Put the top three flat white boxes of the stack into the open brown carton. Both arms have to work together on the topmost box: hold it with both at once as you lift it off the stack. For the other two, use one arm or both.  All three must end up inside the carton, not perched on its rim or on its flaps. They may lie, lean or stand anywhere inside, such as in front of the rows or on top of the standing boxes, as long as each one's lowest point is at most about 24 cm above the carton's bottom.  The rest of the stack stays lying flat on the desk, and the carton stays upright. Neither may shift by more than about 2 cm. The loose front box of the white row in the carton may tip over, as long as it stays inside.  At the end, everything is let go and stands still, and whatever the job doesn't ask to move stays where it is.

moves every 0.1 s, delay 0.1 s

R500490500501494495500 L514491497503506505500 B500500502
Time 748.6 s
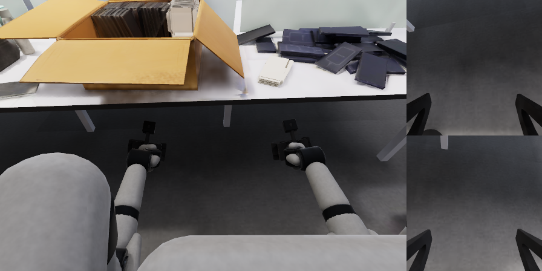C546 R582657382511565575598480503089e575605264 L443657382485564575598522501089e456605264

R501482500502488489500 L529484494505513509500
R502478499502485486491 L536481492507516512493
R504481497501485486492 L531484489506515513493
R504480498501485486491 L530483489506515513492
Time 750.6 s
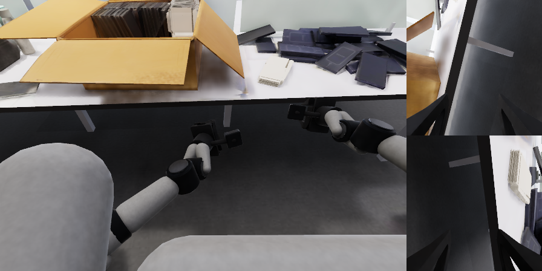C546 R583612383482554582510418556047e616570260 L510617369536529589523589462051e437594263

R500480526501490490495 L535479492506516513500
R498483534500493493491 L529482494505514511493
R492485535500495496494 L524485495505512510500
R492488533500496498500 L521488495504510509500
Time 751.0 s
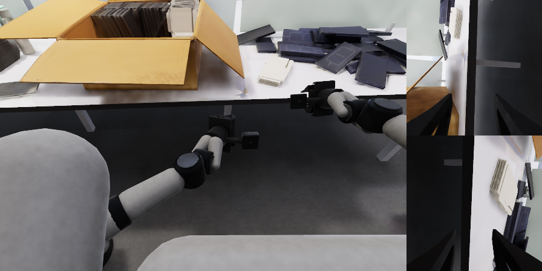C546 R583603395480555581492416554034e614567268 L524608367549527583500595469041e436588269

R493493522500497499500 L515493496502507506500
R495494519500497499494 L512494497502506505500
R495498517499497498494 L512496496502506505500
R496498516499498498500 L512497496501505505500
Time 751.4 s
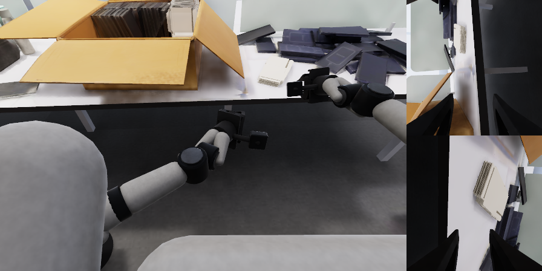C546 R582600403479554581489416553030e609568275 L529604365554527580493596473041e435585272

R494497513 L509499498501504505500
R496499510499498499500 L508499498500504504500
R497501507498498499500 L506501498500503504500
R497502506 L506501497500503503500
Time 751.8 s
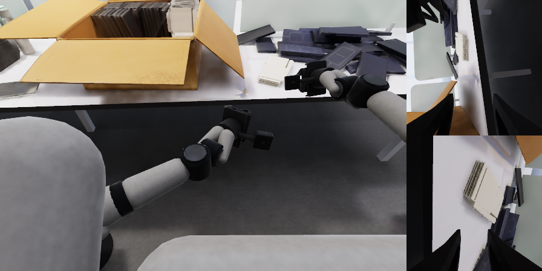C546 R582598408478554581487416553028e605567280 L533602365556528578487596475041e436584275

R497502506 L505501497500503503500
R497502506499498499500 L505501498500503503500
R497502506 L505501498500503503500
R498502504 L503503498499502503500
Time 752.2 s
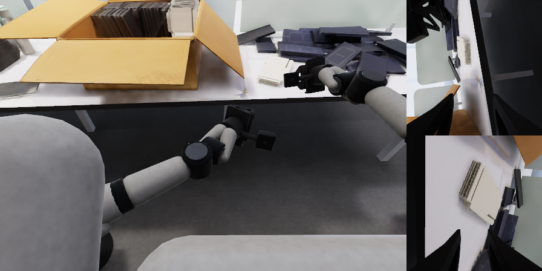C546 R581597411478554581486416552028e604566283 L535601364558528576485596477041e436583275

R497503501 L501504498
R498505499 L501504499
R499506498 L500504499
R499506498 L500504499
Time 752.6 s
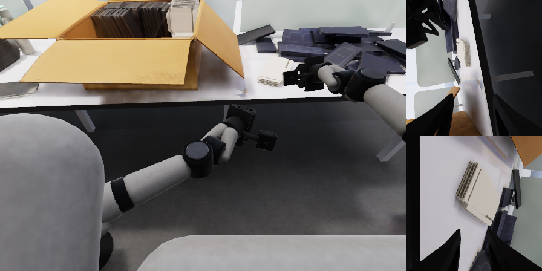C546 R581596412478554581486416552028e603566284 L535601364559528576484596477041e436583276

R499506498 L499504499
R500505498 L499503499
R499503499
hold
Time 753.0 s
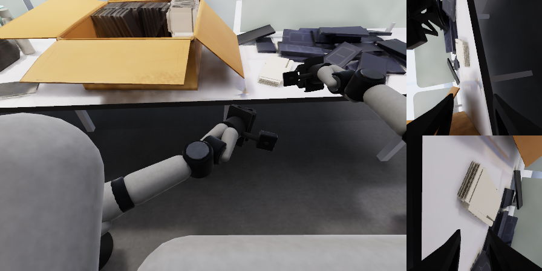C546 R581597412477555581485416553028e603566284 L535601364558529576483596476041e436583276

hold
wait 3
B503496502
B506492504
B508488506
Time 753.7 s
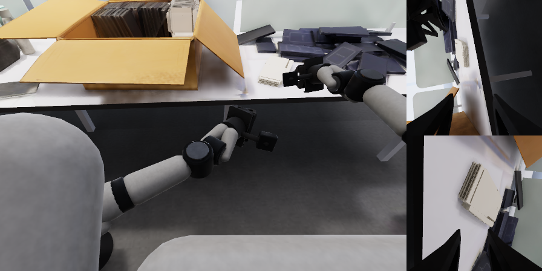C546 R580597412477555580485416553028e603566285 L535602364558530576483596476041e437583276

B510485507
B511484507
B511483507
B511483507
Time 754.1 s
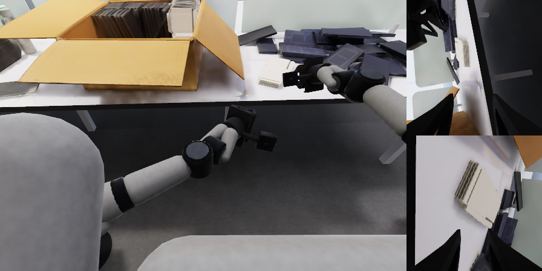C546 R582594412477555580485416553028e604563284 L536598364559530575482596476041e437579277

B511483507
B511484507
B511484507
B511484507
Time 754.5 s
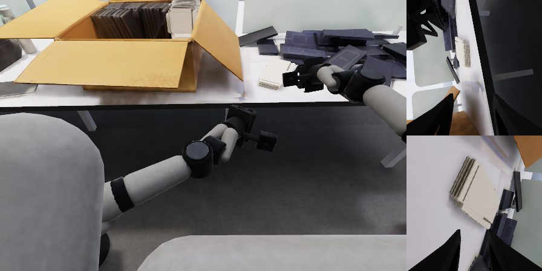C546 R581595414477555580485416553028e604564286 L536599366558530576483596476041e437580278

B511484507
B511484508
B511484508
B510483507
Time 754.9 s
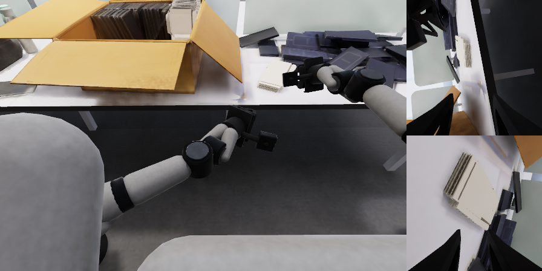C547 R582595413478555580485416553028e604564285 L537600365559530575482596476041e437581278

B510483507
B510483507
B511484507
B511484507
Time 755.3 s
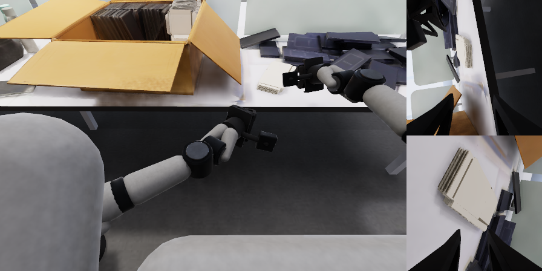C546 R583598411478555580485416553028e604568283 L537603364559530575482596476041e437584276

B511484507
B511484507
B511483507
B511483507
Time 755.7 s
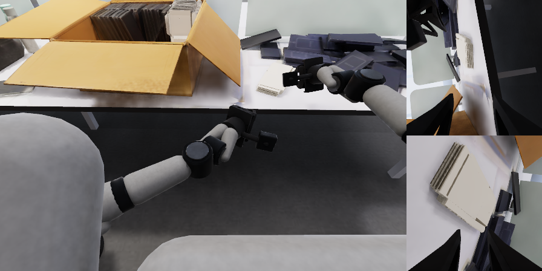C546 R582596414477555580485416553028e604565286 L537600366558530576483596476041e438581278

B511483507
B511484507
B511484508
B511484508
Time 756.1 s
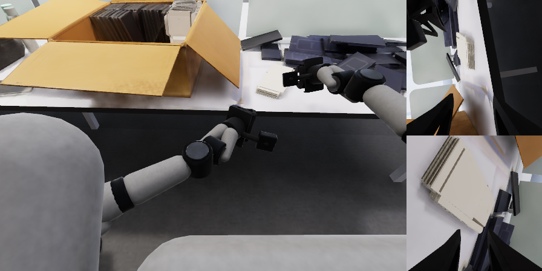C546 R584591416477555580485416553028e606560289 L538595369558530576482596476041e439576281

B511484508
B511484507
B511484507
B510483507
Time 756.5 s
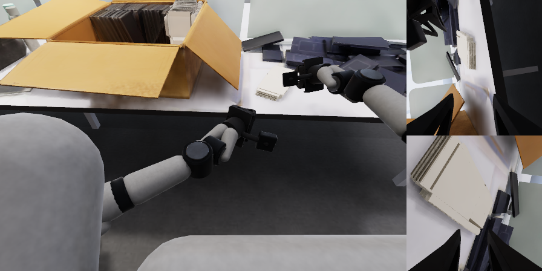C546 R580596417477555580485416553028e602565289 L535600369559530575482596476041e436581282

B510483507
B510483507
B511484507
B511484507
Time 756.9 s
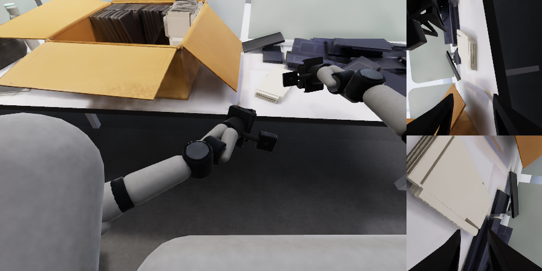C546 R582593413476555580484417553028e606563286 L537598365558530576483596476041e439579276

B511484507
B511484507
B511483507
B511483507
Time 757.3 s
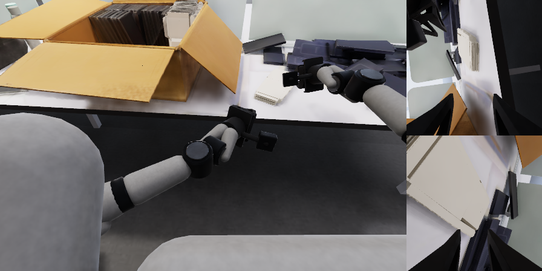C546 R581594414477555580485417553028e604563286 L536599366558530576483596476041e437580277

B511483507
B511484507
B510484507
B510484507
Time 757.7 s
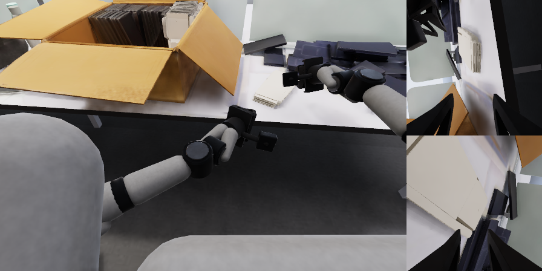C546 R580593415477555580485417553028e603563288 L535598368558530576483596476041e436579279

B510484507
B511484507
B511483507
B511483507
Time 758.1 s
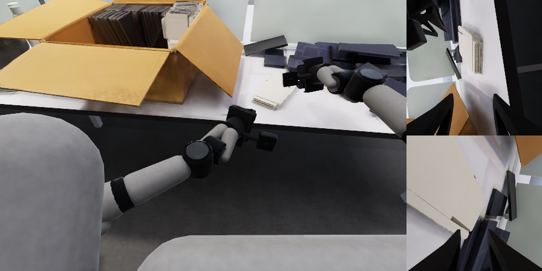C546 R579592411477555580485417553028e601561284 L533597364559530575482596476041e434578276

B511483507
B511483508
B511484507
B511484507
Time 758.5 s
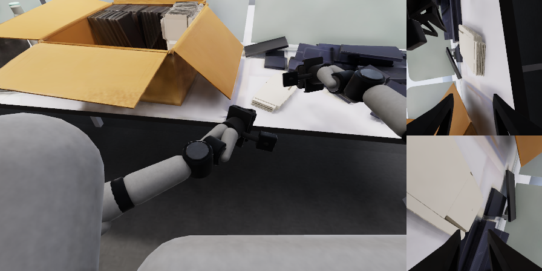C546 R580596413477555580485417553028e603565285 L535601365558530576483596476041e437582276

B510484507
B510484507
B510484507
B511484508
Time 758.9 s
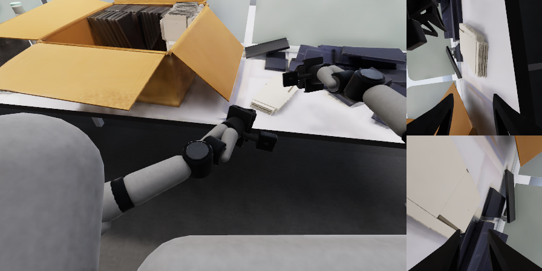C546 R582595413477555580485417553028e604564285 L536600365558530576482596476041e437581277

B511483508
B511483507
B511483507
B511483507
